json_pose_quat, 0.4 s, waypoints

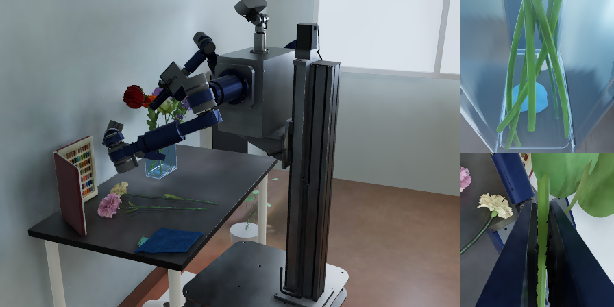R 438 135 349, 54 44 -71, 81 -50 31, 4. L 533 43 97, 7 -89 -45, -100 -9 1, 85. Base. Camera -801 1591 844, 49 -80 -34, -85 -52 0
{"right": {"position": [0.438, 0.135, 0.349], "rotation": [0.044, -0.779, -0.500, -0.377], "gripper": 0.004}, "left": {"position": [0.533, 0.043, 0.097], "rotation": [0.358, 0.630, -0.572, 0.384], "gripper": 0.085}, "base": [0.000, 0.000, 0.000]}

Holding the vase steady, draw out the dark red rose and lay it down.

{"right": {"position": [0.409, 0.110, 0.306], "rotation": [0.042, -0.793, -0.513, -0.326], "gripper": 0.001}, "left": {"position": [0.531, 0.049, 0.098], "rotation": [0.359, 0.630, -0.573, 0.382], "gripper": 0.086}}
